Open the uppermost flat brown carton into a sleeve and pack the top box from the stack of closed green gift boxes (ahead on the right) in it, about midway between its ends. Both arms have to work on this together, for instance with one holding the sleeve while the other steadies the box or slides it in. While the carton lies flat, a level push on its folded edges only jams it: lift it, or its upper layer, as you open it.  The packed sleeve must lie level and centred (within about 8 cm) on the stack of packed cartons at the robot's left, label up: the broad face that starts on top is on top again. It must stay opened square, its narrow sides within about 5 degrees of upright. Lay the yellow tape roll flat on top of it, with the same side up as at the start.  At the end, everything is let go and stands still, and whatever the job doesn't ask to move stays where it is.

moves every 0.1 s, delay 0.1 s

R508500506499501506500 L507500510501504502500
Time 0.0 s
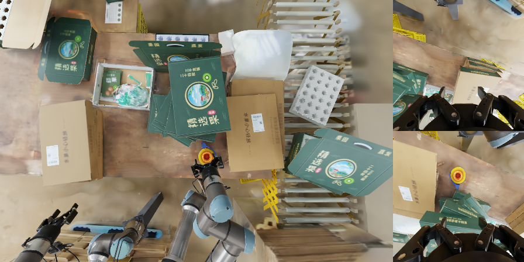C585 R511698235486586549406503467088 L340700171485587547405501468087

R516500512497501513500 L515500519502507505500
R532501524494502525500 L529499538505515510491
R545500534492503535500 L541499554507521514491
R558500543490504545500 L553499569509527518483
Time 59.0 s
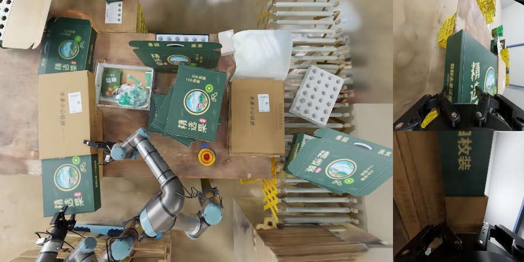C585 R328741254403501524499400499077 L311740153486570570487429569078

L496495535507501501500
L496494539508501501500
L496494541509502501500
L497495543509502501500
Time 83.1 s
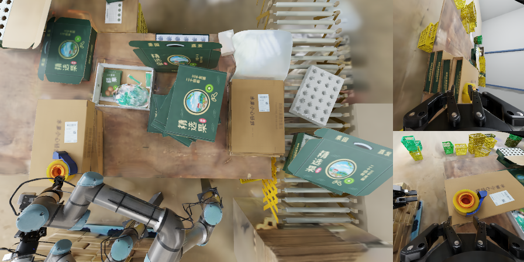C585 R327700197452587512524499597062 L288714153479550584488413548040

hold
hold
hold
hold
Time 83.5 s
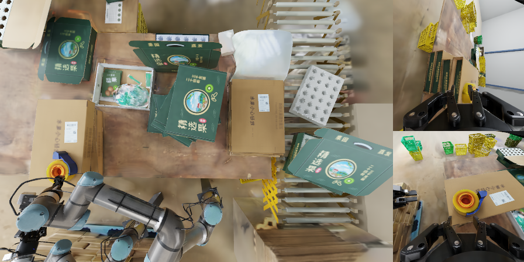C585 R327700197451587512524499597062 L288714153479550584488413548040

hold
hold
hold
hold
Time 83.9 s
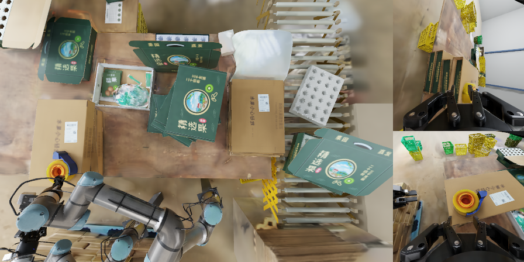C585 R327700197451587512524499597062 L288714153479550584488413548040

hold
hold
hold
hold
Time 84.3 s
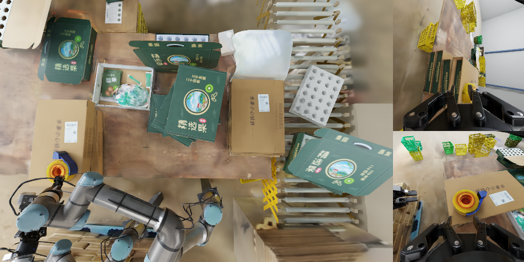C585 R327700197451587512524499597062 L288714153479550584488413548040

done
